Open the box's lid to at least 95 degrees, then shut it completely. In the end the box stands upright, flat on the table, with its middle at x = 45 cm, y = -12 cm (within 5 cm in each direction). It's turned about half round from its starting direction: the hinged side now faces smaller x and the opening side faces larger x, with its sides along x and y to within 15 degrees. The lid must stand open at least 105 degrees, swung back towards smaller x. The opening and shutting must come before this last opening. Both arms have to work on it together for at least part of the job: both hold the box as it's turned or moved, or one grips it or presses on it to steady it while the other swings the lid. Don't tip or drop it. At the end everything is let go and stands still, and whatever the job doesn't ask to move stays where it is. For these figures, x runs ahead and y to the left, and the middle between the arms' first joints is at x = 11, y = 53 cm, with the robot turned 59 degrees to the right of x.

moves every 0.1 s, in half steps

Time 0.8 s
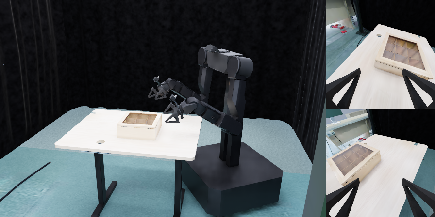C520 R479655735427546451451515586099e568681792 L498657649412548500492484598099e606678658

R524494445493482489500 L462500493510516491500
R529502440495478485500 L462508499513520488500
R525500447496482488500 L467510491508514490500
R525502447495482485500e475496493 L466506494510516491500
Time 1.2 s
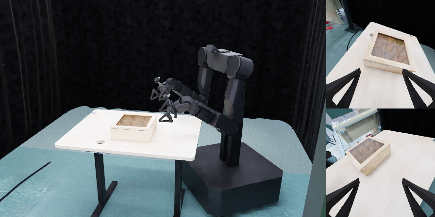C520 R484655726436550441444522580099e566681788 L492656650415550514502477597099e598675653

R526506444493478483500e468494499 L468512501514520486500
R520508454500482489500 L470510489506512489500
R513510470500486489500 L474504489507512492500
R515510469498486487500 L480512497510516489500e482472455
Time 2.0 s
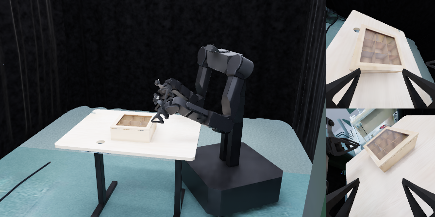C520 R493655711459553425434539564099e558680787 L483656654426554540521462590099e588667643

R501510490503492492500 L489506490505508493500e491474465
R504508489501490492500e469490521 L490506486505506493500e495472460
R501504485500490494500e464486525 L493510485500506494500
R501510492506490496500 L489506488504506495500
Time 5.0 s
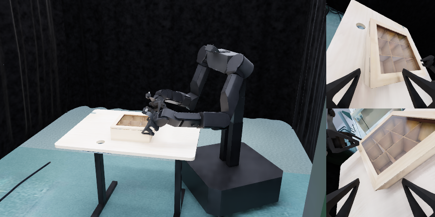C520 R482671691469556423432544559099e543675783 L471670643432556548525457587099e580654630

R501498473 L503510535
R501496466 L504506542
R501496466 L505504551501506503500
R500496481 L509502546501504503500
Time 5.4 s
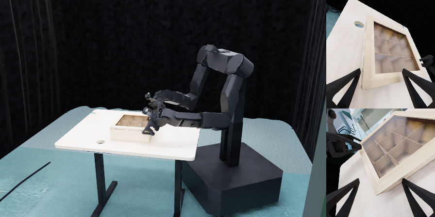C520 R481671687469556423432543559099e542674780 L471670646432557547524457587099e581656631

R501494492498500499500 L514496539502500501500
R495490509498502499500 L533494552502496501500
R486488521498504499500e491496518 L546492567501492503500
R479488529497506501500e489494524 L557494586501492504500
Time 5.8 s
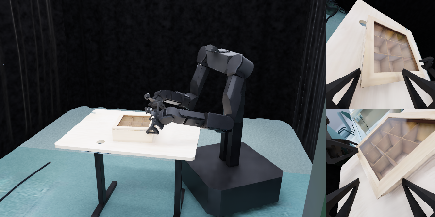C520 R480671689469556423433545560099e541674781 L477670648428558539514457589099e587661634

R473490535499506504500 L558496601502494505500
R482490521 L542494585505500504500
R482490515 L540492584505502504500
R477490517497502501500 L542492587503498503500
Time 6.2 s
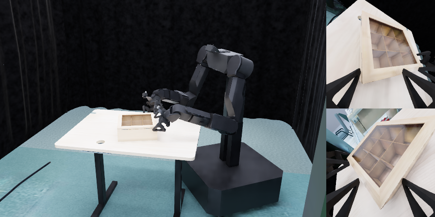C520 R475671695467557425435544562099e539673786 L485670657425557532506458591099e595668640

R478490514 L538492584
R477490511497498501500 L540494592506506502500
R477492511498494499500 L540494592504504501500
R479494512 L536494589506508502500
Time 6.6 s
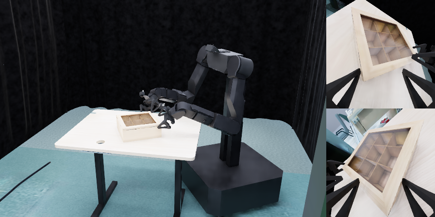C520 R470670699467556424434543561100e536671788 L491670666423557529504458591099e600672647

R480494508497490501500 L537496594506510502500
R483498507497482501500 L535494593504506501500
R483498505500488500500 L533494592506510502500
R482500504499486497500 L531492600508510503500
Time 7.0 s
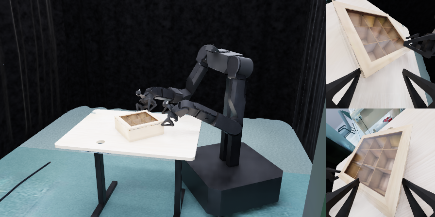C520 R466670702473556422429543555100e531667792 L496671675423557529503459591099e604675653

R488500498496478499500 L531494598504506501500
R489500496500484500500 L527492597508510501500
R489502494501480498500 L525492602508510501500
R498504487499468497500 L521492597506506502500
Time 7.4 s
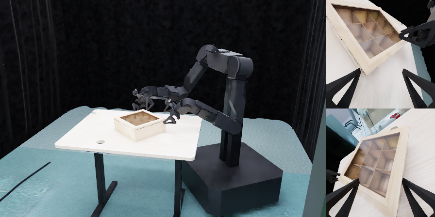C520 R462669704484556418422544545100e525663794 L500671685423557527502460591099e605678659

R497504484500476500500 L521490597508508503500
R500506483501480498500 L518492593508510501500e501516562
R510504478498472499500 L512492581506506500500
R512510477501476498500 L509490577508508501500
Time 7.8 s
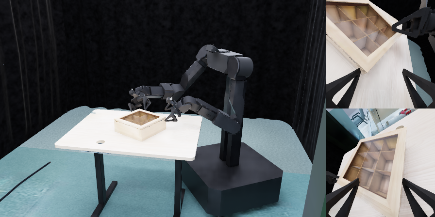C520 R457669705495556417416543534100e518657795 L501671695422557527502459591100e606680667

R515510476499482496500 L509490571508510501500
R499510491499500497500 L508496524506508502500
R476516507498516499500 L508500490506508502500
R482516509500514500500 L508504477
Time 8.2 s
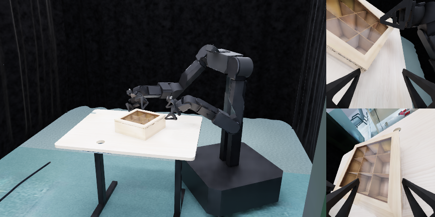C520 R454669705493555417417543535100e516654794 L502670701424555535508455589100e606681669

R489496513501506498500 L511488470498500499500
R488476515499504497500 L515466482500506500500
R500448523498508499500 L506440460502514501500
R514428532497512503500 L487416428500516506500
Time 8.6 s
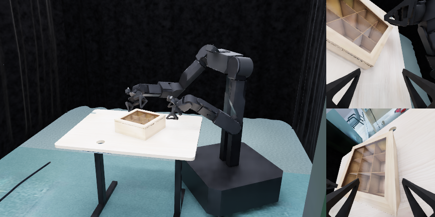C520 R452667707492558419421545541100e516654795 L505668696428557540512453587100e606679663

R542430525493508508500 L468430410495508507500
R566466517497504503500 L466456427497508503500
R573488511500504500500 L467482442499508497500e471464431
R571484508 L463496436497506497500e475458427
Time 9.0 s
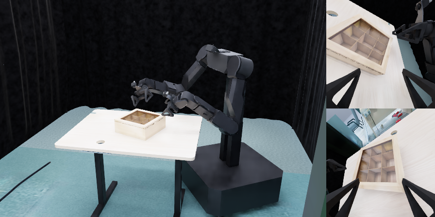C520 R462657711486556419423545544100e523659800 L498656680430555546521455587100e597672647

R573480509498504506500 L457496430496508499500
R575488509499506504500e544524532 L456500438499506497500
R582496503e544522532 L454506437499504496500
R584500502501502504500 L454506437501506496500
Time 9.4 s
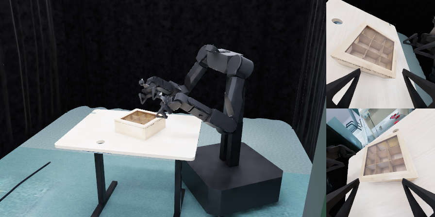C520 R473655713482556419425545548100e529663804 L491655671433555550527456586100e592665638

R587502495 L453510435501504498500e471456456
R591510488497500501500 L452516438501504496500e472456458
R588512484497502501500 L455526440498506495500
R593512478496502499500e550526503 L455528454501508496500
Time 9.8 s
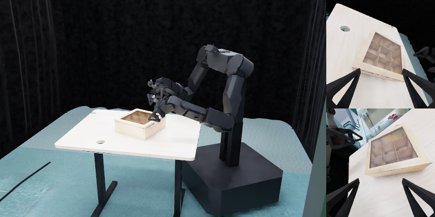C520 R486657714477557421426543552100e538668806 L481655659435554552532457584100e586657630

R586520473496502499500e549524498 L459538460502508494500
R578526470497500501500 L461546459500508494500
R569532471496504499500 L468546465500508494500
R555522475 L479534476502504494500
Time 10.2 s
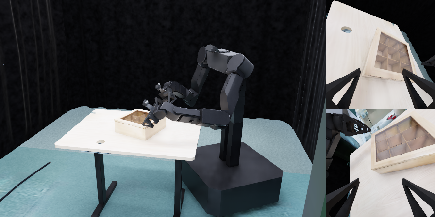C520 R500663709474556421428543554100e547673805 L473661651439555557538457582100e578651627

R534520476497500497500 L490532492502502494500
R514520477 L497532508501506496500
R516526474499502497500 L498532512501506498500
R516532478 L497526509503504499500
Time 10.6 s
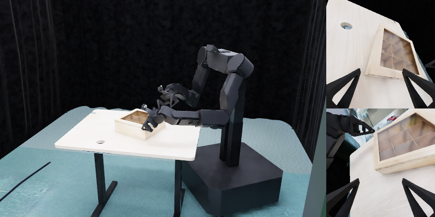C520 R501665705472555421428542555100e550674803 L472666649441556559540457581100e577649627

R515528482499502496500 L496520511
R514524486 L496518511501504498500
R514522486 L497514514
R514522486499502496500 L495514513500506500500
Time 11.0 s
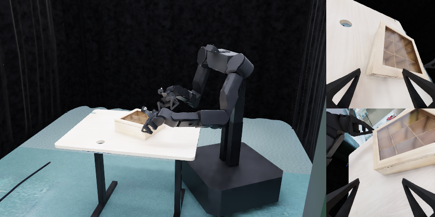C520 R502668703471555422429543556100e551675802 L472669649442556560541457580100e577649627

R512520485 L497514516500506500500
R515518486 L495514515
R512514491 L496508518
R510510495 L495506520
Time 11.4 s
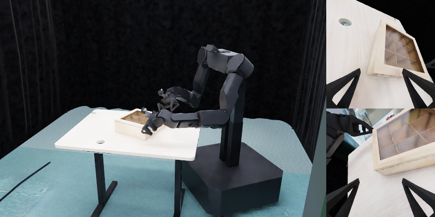C520 R502669702471555422429543556100e552676801 L472671648443556560541457580100e576649627

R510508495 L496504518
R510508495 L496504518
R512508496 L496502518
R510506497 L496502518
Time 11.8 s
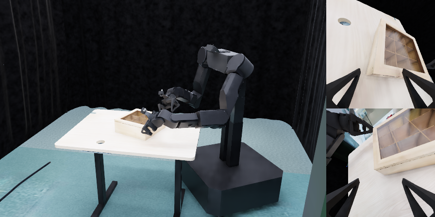C520 R503670701472555422430544556100e553676800 L472671649443556560541456580100e576649627

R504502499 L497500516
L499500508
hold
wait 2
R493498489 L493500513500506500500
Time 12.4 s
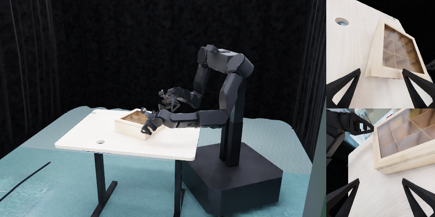C520 R503671701472555422430544556100e553676799 L472671651444556561543457579100e575649628

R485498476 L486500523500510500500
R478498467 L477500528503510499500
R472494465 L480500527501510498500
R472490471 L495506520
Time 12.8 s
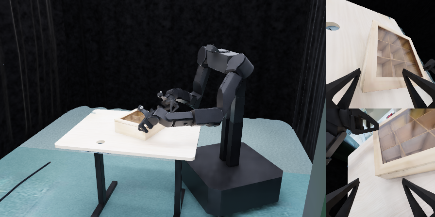C520 R501671696473556421430545556100e551677795 L468670657447555565549457576100e570647629

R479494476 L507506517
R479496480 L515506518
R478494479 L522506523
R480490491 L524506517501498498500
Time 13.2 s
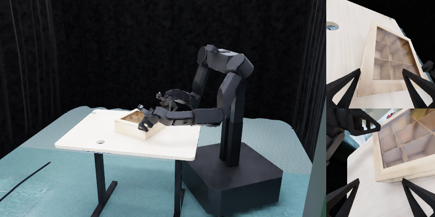C520 R500672693473556422431545556100e549676792 L468669658446556563546456578100e571649630

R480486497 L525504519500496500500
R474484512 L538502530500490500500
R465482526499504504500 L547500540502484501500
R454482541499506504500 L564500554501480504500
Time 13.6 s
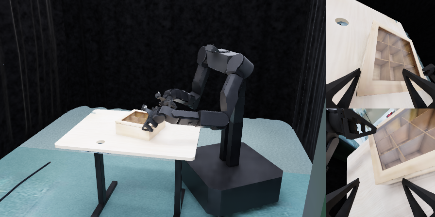C520 R499672694474557422431545556100e548676793 L472669657439557555534456583100e578654631

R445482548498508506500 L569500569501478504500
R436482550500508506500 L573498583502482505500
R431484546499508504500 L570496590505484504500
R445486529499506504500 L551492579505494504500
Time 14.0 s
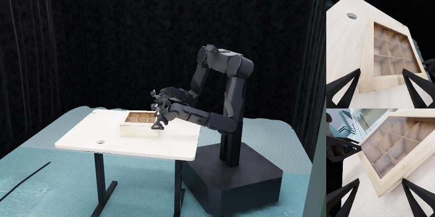C520 R488671705469556424434545560100e546674800 L484670664428557539515458590100e593666639

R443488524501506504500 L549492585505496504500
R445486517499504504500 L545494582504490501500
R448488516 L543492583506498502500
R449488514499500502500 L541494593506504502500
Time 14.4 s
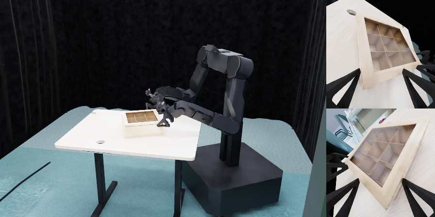C520 R480671709465556425435544563100e542671802 L490670672424557531506458591100e599672647

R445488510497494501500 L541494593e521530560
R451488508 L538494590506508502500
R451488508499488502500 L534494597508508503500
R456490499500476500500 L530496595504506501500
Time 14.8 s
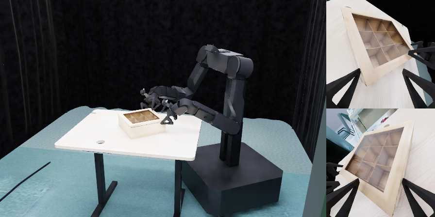C520 R471671712471556422431544558100e536668804 L495670682423557527503460591100e602676655

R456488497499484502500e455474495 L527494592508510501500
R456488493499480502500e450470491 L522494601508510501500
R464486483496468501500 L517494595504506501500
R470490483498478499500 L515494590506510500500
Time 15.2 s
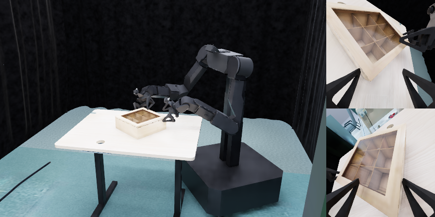C520 R461671713481556419424544548100e526661804 L498671694422557528502459591100e602679663

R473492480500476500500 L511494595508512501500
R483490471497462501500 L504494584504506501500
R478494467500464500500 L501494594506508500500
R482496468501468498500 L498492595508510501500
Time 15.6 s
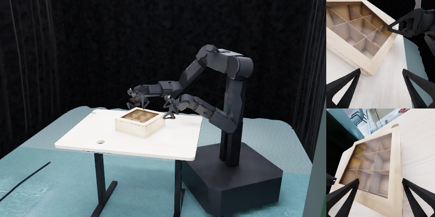C520 R454671713497557418416543533101e516652801 L499671705423557529503458591100e601680671

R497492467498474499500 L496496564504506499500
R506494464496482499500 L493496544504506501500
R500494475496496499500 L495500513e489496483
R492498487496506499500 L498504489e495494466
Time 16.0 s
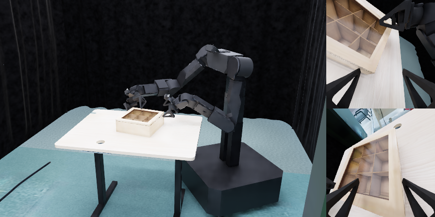C520 R451670712501556417415544529100e511648799 L498670711423555533505455589100e599681673

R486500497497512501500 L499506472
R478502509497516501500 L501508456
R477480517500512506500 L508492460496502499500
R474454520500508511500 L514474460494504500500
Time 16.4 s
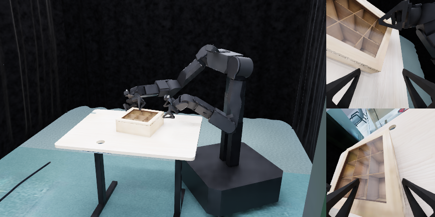C520 R449672711495557418417544535100e512649798 L499671708424556534507456589100e600680668

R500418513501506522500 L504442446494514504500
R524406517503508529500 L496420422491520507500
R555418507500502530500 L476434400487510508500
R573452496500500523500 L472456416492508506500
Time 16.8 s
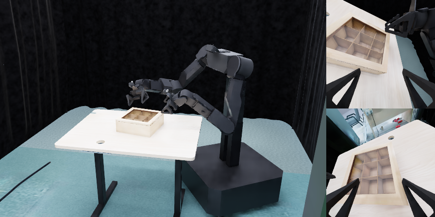C520 R455659712482557420413530540100e516652804 L497657696427554542521460589100e594674653

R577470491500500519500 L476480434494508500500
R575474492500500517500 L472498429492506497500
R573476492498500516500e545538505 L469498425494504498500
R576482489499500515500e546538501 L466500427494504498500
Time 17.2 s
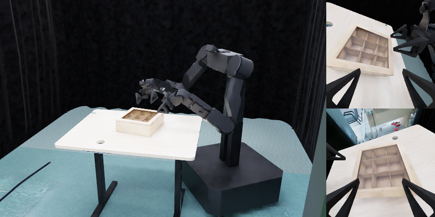C520 R467657711476557421411520542100e524658806 L493654688429554545528463588100e590669645

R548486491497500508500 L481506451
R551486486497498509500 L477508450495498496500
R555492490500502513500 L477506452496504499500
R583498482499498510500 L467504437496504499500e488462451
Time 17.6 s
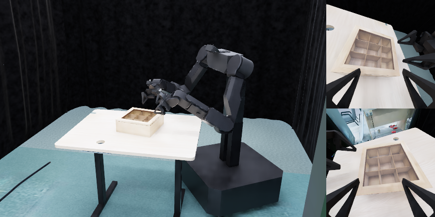C520 R476657710469555423412514545100e530663806 L488654682432555548533465587100e588666640

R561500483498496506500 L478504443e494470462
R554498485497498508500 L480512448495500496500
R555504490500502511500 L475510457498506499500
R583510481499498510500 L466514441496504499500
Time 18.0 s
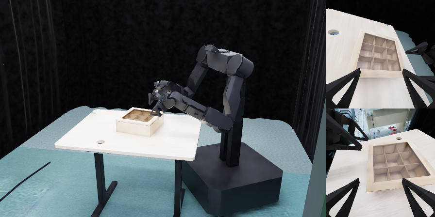C520 R489660707465554424412508546100e538668806 L482654674433555550538467586100e585660634

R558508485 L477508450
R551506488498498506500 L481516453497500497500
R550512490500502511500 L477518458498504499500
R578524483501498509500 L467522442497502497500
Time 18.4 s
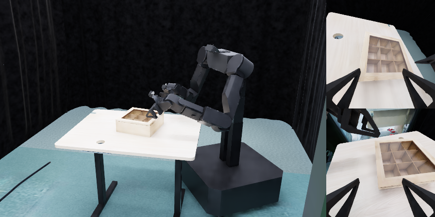C520 R499663705460553425412501547100e547672806 L477655668434555552542470586100e582656631

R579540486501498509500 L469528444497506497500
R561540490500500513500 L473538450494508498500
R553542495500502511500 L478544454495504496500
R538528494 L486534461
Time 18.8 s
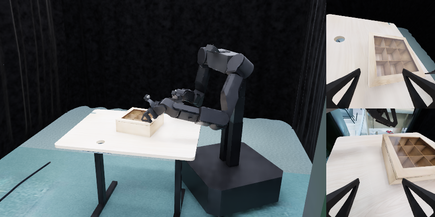C520 R510672703455550426413493548100e558676807 L472660662437555555548472583100e578651628

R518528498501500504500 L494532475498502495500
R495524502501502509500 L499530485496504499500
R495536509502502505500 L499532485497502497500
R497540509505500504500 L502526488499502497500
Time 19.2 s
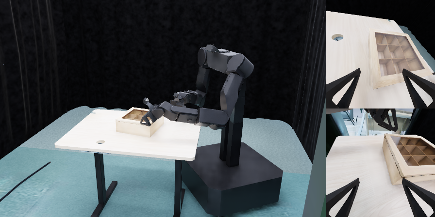C520 R511675702452546425414489549100e562677808 L471665662439556556551473582100e577650628

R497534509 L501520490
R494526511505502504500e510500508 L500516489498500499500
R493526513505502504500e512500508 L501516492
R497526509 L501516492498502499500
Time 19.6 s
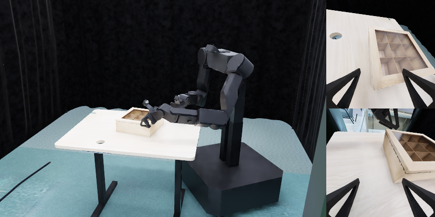C520 R512679703451546426414487549100e564677809 L471667662440556557552474581100e576650628

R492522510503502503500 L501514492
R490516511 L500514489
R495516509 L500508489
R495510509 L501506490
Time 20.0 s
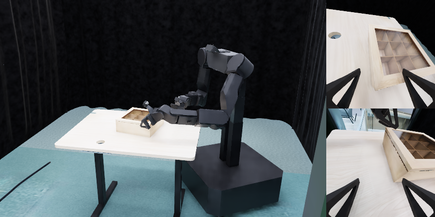C520 R511681703450545426414485549100e564677809 L471669661440556557553474581100e576650628

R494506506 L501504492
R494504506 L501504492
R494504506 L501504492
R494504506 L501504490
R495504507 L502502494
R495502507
